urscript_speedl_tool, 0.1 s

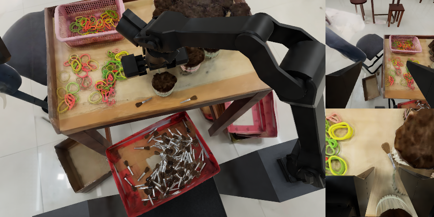R -29 563 356, -10 95 31, 96 1 28, 46. L -341 288 221, -21 65 73, 96 0 28, 85. Camera 577, 0 94 35, 100 0 0

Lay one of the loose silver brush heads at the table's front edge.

speedl(in_tool([0.000, 0.000, 0.000, 0.00, 0.00, 0.00]), a=5) # right
rq_move(125) # right
speedl(in_tool([0.000, 0.000, 0.000, 0.00, 0.00, 0.00]), a=5) # left
rq_move(1) # left
